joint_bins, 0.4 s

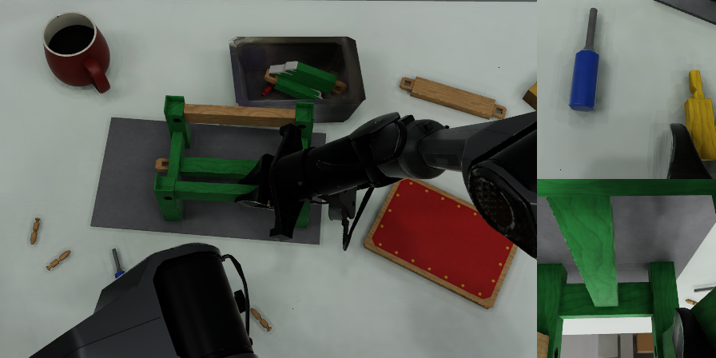R joints 31 142 -77 89 33 46, 336 57 88, 5 68 -73, -100 7 -1, 14. L joints -67 146 -42 -83 -45 -11, 222 142 25, 65 26 -71, 38 -93 1, 32. Camera -23 23 955, 40 1 -92, 2 -100 0

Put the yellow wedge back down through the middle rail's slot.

128 128 128 128 128 128 0 134 133 126 137 126 125 83
